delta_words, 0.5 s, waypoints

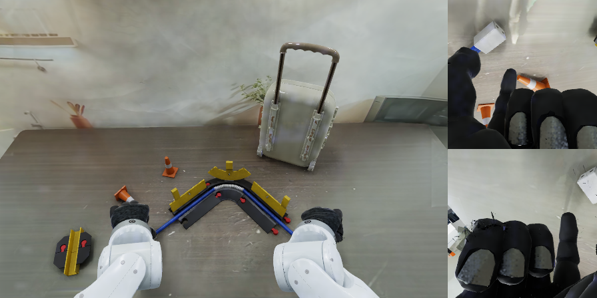R 206 648 274, -16 99 5, -64 -6 -76, 35, tips 2 -138 201, 4 -178 193, 3 -134 103, 12 -132 88, 23 -131 82. L -224 646 300, 15 99 5, -68 7 73, 35, tips -38 139 188, -32 177 183, -32 128 99, -19 132 92, -5 139 85. Camera 700, -2 74 67, 100 2 0

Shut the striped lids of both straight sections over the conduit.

R left 7 up 43 away 20 ccw 2 tipright 1 open 19t491507503i493492503 L right 19 up 32 away 24 tipnear 1 cw 5 tipright 1 open 19t492492502i493509503
